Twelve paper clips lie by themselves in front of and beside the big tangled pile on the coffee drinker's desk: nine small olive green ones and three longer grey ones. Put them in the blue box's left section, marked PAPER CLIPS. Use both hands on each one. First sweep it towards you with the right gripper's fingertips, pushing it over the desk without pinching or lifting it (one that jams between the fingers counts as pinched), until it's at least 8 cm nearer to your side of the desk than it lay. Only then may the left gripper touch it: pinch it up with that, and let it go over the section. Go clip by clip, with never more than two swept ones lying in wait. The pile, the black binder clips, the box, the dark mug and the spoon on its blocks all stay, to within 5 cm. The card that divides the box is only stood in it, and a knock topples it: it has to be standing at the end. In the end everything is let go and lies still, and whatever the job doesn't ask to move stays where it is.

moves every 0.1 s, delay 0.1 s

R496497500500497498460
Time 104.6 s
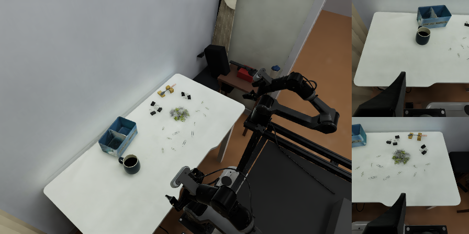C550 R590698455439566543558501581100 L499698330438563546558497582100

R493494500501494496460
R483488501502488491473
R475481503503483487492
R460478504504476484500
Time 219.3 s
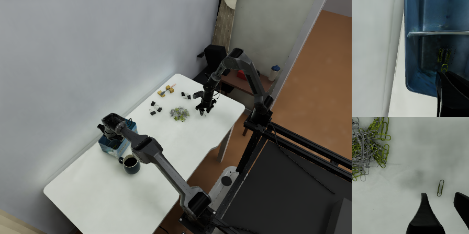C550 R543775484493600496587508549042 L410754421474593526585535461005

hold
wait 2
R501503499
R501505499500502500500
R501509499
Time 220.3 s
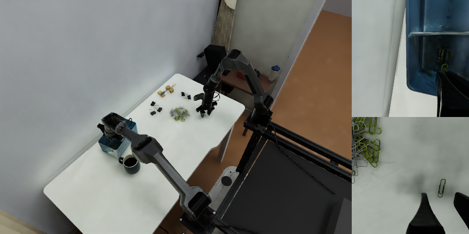C550 R545779483496600494588507546042 L410753421474593527585535461005

R496506502
R493503500 L500505500
R490502498 L500509500500499499495
R486502497 L500519500
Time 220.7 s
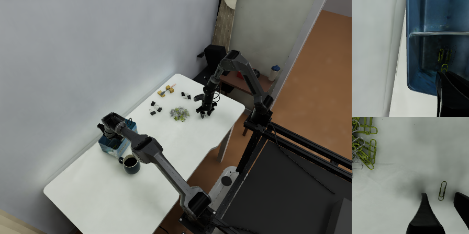C550 R545780483496600494589507546042 L410753421474593527585535461005

R483501494 L500529501
R486502492501493501500 L500537500
R489502491500486501500 L500541499
R491502489500478500500 L501534499
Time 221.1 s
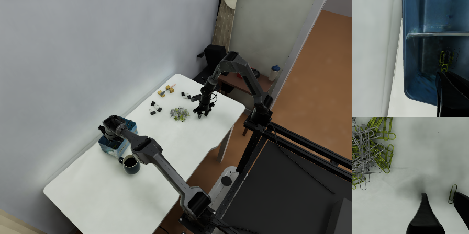C550 R540780482494600495588508548042 L410760421474593527585535461005

R491502487500474499500 L501527498
R491502484499470499500 L500516498499499499521
R492502483499468498500 L501508498499499499521
R494502481500466498500 L501502498499499499514
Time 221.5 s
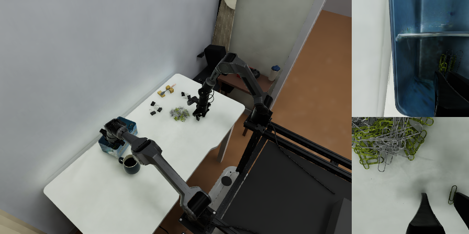C550 R536780478495600494571508570042 L410766421474593527585535461017

R495501480500466498500 L502499497
R497501479500466499500 L502492497
R498501479500466499500 L502484497
R500501478500466499500 L501474497
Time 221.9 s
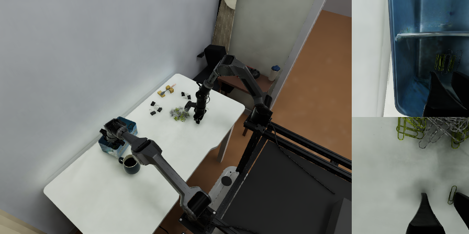C550 R534780472499600492542507591042 L410765421474593527585535461025

R502500477500467499500 L501469498
R504500472500472498500 L505472498
R506500467500478497500 L509476499499500498500
R507501463500482497500 L517485500497501496500
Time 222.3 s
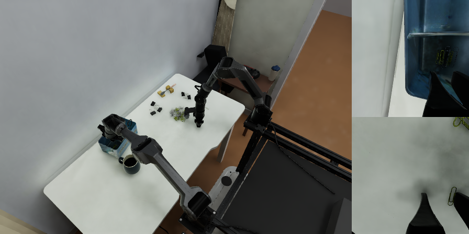C550 R533780464502600493510507599042 L410755421474593527585535461025

R509501463500483497500 L525494500494502493500
R510501463500483497500 L535500502492503491500
R511500464500483497500 L540502503492503491500
R513500464500483497500 L547504504492504491500
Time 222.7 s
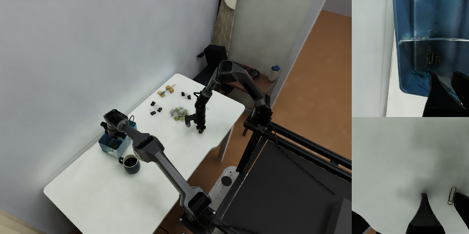C550 R535780452506600493492507599042 L417752422480595523586528457025

R514500465501483497500 L552505505492505492500
R514500467501484498500 L556508504491507492500
R515501468501485498500 L557510504491508492500
R514500473501487498500 L556512504491508493500
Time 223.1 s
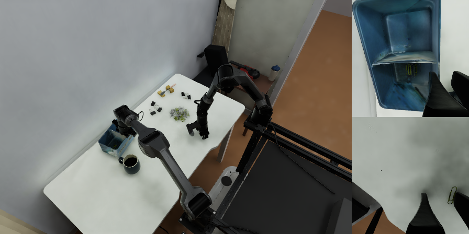C550 R538780441511599495474507596042 L432753424489598516584518449025

R513500477501489498500 L556512503491508494500
R511500482500491499500 L556513502491509494500
R510500486500493499500 L556514502491509495500
R507493494500496501500 L556514501493510497500
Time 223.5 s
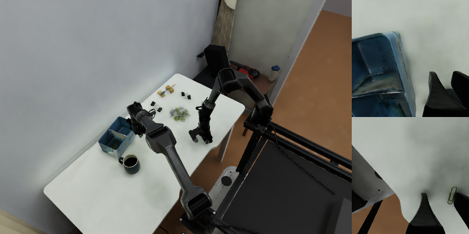C550 R542780433513599498463507593042 L450756427496599509579509439025

R504486499499498503500 L556514501494510498500
R502483511499503504500 L554514502497510499500
R500481521499507504500 L552513505499510500500
R501485538499515504500 L551513505500510501500
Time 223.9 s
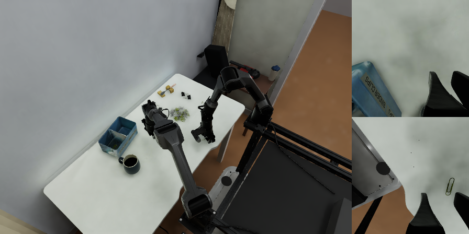C550 R544777434513599497462508592042 L469760428501600504570502429025

R504489549499521503500 L551513505500510501500
R507493562500530502500 L552513505500510501500
R507495570500536503500 L552513505500510501500
R507496573500540504500 L552513505500510501500
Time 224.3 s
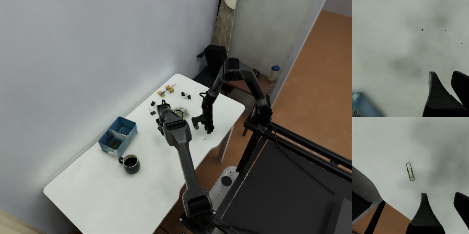C550 R546775451511599494487508599042 L487764430502600504561502421025

R505496574501542505500 L551513505499509501500
R503497574502541506500 L551513504499509501500
R504499573502540506500 L552515502499509501500
R506502563502533505500 L552519501498508501500
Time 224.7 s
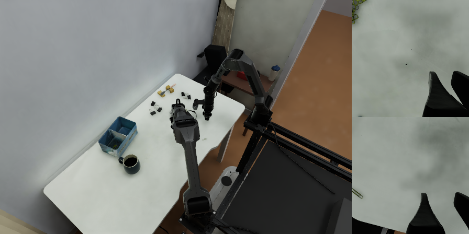C550 R547774477501600493533507594042 L504765433502600506552504415025

R507503554502526504500 L553521500498508501500
R505503538501517503500 L551521500498507501500
R504502527500512502500 L549519502499507501500
R502501514500507501500 L543516503499505501500
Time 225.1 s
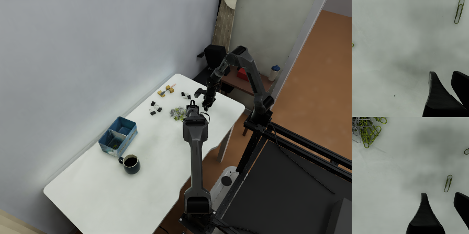C550 R549774495495600495557506582042 L522770434502600504544503410025

R501501505500503501500 L539515503499504501500
L531513501
L525513499
L517511496497499502500
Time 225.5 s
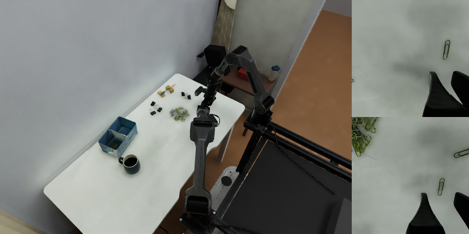C550 R550775497494600496560507579042 L535772437503600507539505408025

L511510494497499502500
L505509494497499502500
L501508494497500502500
L499508494497500501500
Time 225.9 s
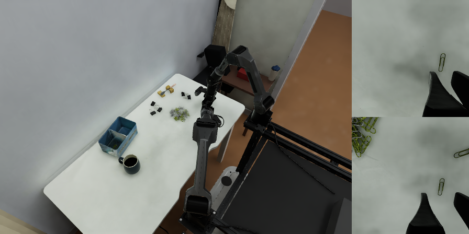C550 R550775497494600495561507579042 L539773437503600507540505408025

L498507493497500501500
L498507493497500502500
L498508493497500502500
L498507494497500501500
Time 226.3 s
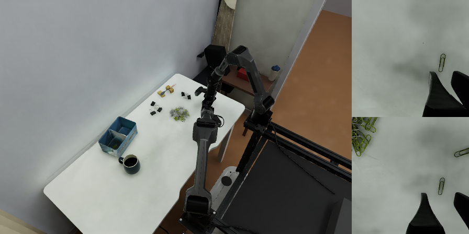C550 R550775497494600495561507579042 L539774437502600506540504408025

L499504496
L500501498
hold
hold
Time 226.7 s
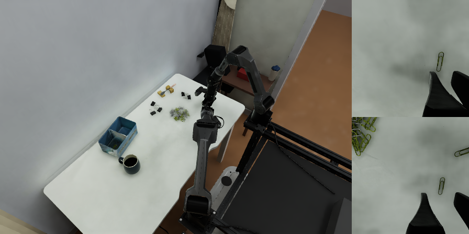C550 R550775497494600495561507579042 L539775436502600503540502408025

hold
L502503501
L504507502
L506513502
L507519501
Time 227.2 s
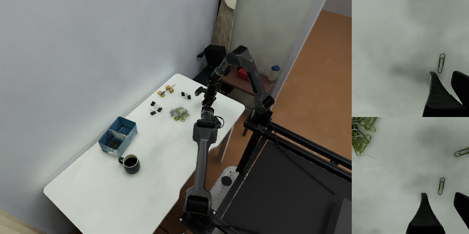C550 R550775497494600495561507579042 L539776436502600504540503408025

L505517501
L503514502
L501508503
L501505502
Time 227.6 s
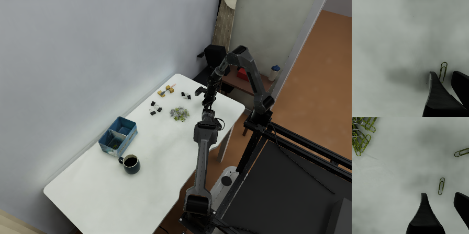C550 R550775497494600495561507579042 L541781436501600502540502408025

L501505500501500500475
L501505500501500500475
L500498499501500500489
L500491499500500500495
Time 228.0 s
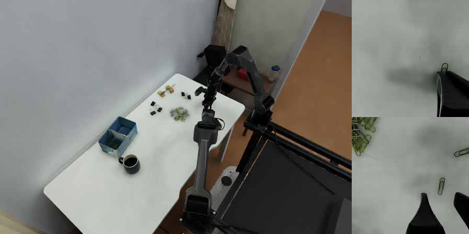C550 R550775497494600495561507579042 L541781436501600503540502408005

R501500503500495500500 L492483497500499500495
R502500505500488499500 L483475495500498500495
R502500506500484499500 L465473494501496500495
R501499507500482500500 L449476493501493500495
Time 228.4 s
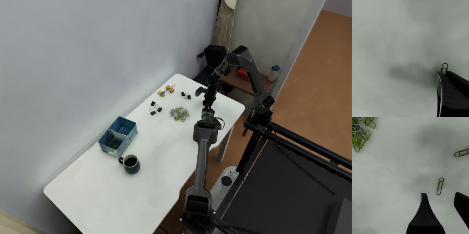C550 R550775498494600495556507583042 L539777435501600502541502409005

R500498506500487500500 L433479491502490500495
R500499503500492499500 L424479490502489500495
R499499501500497499500 L420478489503487500495
L419477489503486500495
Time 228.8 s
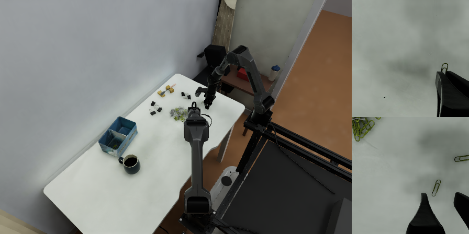C550 R551775499495600495544507589042 L518771430501600501552500414005

L420477488503486501495
L421477488502486501495
L421477486502485500495
L421476485501485500495
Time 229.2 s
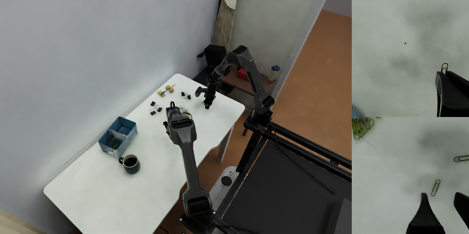C550 R551775499495600495544507590042 L491766426500600503566502425005

L421474485501484500495
L422473485501484500495
L423474485501485500495
L424477485501485500495
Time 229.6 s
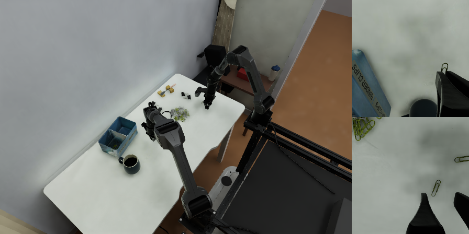C550 R550775499496600495544507590042 L464759422498600504579504439005

L424484486504486501495
L425488488507487503495
L425491494510489506495
L426493499511491508495
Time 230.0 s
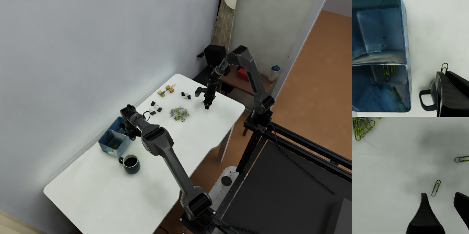C550 R550775499496600495544507590042 L438753419493599509588511453005

L435496503511495510495
L445498505511498511495
L460499505509500509495
L470498506508501508495
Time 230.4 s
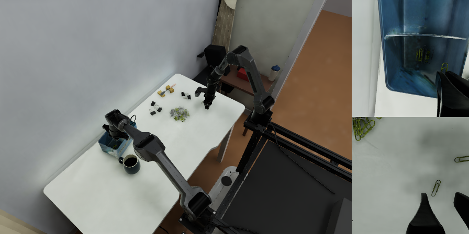C550 R550775499496600495544507590042 L418754419482597518589524461005

L482496505506501506495
L490496504504501504495
L495496504503501502495
L497496502
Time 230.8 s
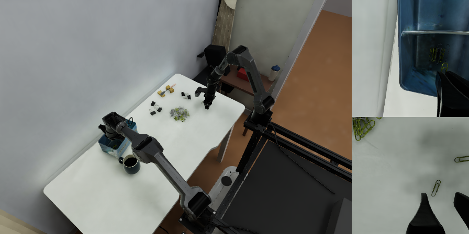C550 R550775499496600495544507590042 L412754420477595523587531462005

L497495502
L497496502
L497496501
L498496501
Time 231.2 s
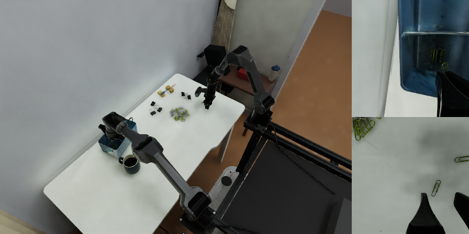C550 R550775499496600495544507590042 L412754420477594524587531461005

L498497500
L499497500
L499497500
L500497500
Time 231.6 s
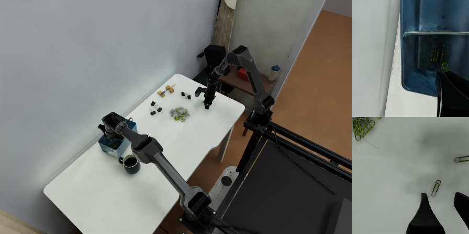C550 R550775499496600495544507590042 L412754420476594524587532462005

hold
hold
hold
hold
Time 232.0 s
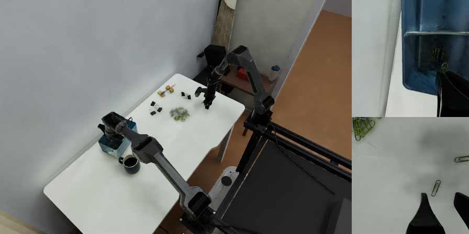C550 R550775499496600495544507590042 L412753420476594525587532462005

hold
R500503501500500500486
R501505501500500500486
R501509501500500500493
R501512502
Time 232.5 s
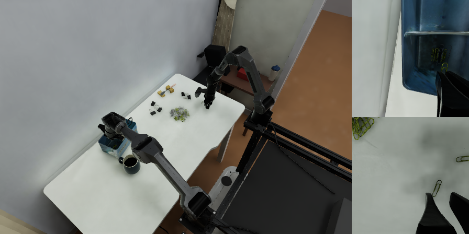C550 R551776499496600494544507590029 L412753420476594525587532462005

R500512503
R499510504500500500500
R499507504
R499504504
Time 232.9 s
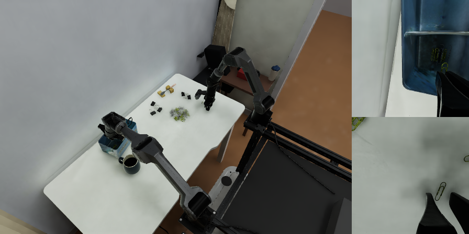C550 R551780498498600493543508590029 L412753420476594525587532462005

R498502500
R496501497
R495501493 L500505500
R494501490 L500509500
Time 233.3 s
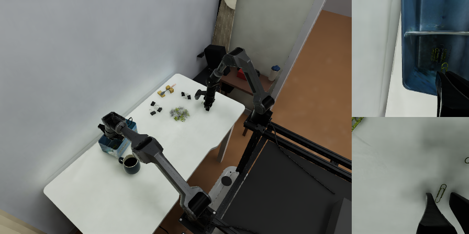C550 R551780498498600493543508590029 L412753420476594525587532462005

R492501485500502499500 L500519500
R492500482499504499500 L499528500499500499495
R492500476499501499500 L500535500
R492501473499496498500 L501540499
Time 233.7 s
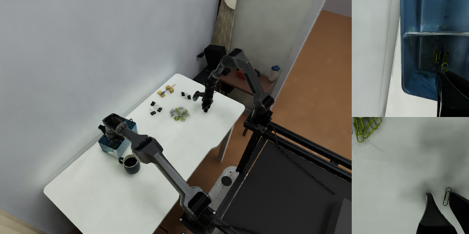C550 R548780495498600493544507589029 L411757420476594525587533462005

R492501468499491498500 L500534499
R492501465499488498500 L499526499
R495501464499487497500 L499514500500500500521
R496501464499486497500 L499505500500499500521
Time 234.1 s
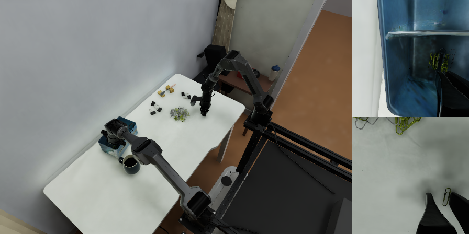C550 R544780485501600492536507593029 L412767420477594524587531461008

R498501464499485497500 L499499499500499500514
R499501464499485497500 L499496499
R501501463499485497500 L499488499
R501501463500485497500 L500480499
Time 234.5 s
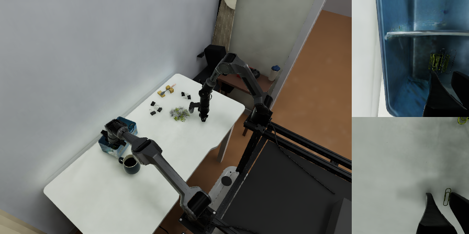C550 R542780474505600492520507598029 L412767420477594524587531462025

R503501464500485498500 L500472498
R504500464500485498500 L501467498
R506500465500486498500 L506470498499501498500
R506500465500485497500 L509475498498501498500
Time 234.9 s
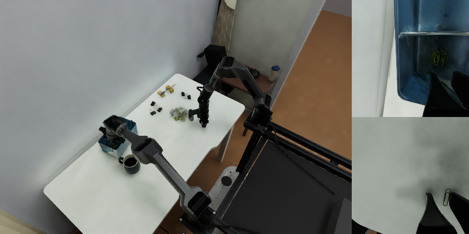C550 R541780462508599493503507600029 L412758420476594525587532462025

R508500465500485497500 L517484500496502496500
R509501466500485497500 L525492501494503494500
R511501466500486498500 L536499503492504492500
R512500467501486498500 L543500504492505492500
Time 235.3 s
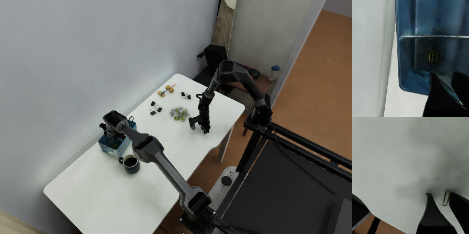C550 R542780450512599494485507599029 L416752420480595522587528459025

R514500468501486499500 L549502505492506492500
R514500469500486500500 L554505505492506492500
R514501474500488500500 L557508504491507492500
R512500478500490500500 L558510504491507493500
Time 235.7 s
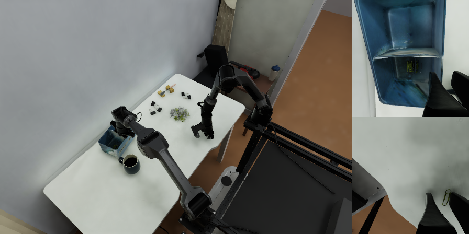C550 R546780439515599497469507595029 L430752423489598516585518451025

R511500483500492500500 L558511504491508494500
R509500487500494500500 L558512504491509494500
R506494494500497501500 L557512504492509495500
R503488500 L556513504493509497500
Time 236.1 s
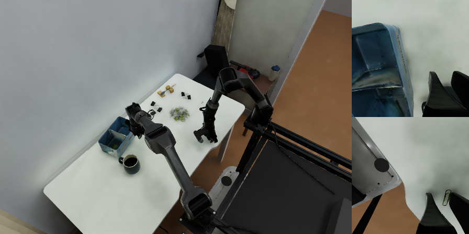C550 R549780434515599499461507592029 L449756425497600509580508441025

R501483510499505501500 L556513504495510498500
R498481520499511502500 L555512505497510499500
R500485534499521501513 L553512506499510501500
R501489543499528501513 L553511506500510501500
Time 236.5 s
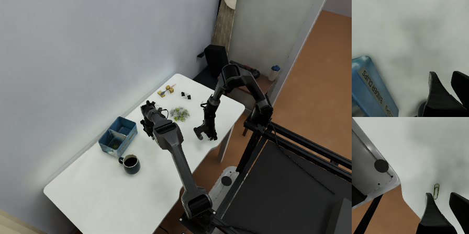C550 R548776438513599498466507594032 L468759426501600504573502432025

R501492549499534501507 L553512506500510501500
R500493550499538502500 L553512507500511501500
R499494549500541502500 L553512506499510501500
R495495547500542504500 L553512506499510501500
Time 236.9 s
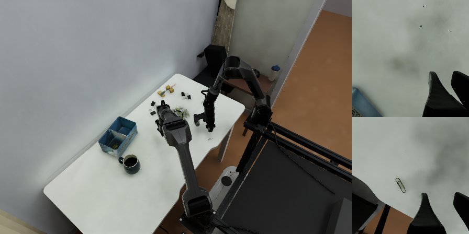C550 R549775454511599492502507600041 L486763428502600504564502423025

R493496546501542505500 L553511505500510501500
R494497545501542505500 L554513505500510501500
R495497544502543505500 L554514504499510501500
R496498544502543505500 L554514504499509501500
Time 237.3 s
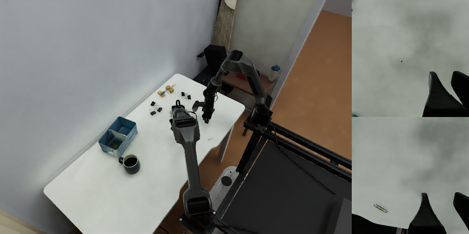C550 R547774470502600491547507588041 L504765431502600505555503416025

R496499544503543504500 L554518503498508501500
R496500546503543504500 L554519503498508501500
R495500547503543503500 L552518504498507501500
R496500549503542503500 L552516505499507501500
